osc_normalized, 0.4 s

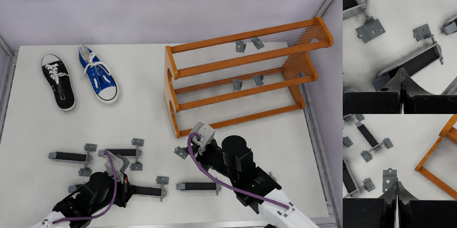R 273 -90 164, 58 70 -42, 77 -63 1, 2. L 192 77 34, 50 -65 -58, -49 -76 42, 0. Camera 7 2 1003, 41 -5 -91, -4 -100 4

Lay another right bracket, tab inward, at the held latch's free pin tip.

[-0.238, 0.136, -0.115, 0.008, -0.005, 0.207, 1.00, 0.005, 0.005, 0.000, 0.000, 0.000, 0.000, 1.00]
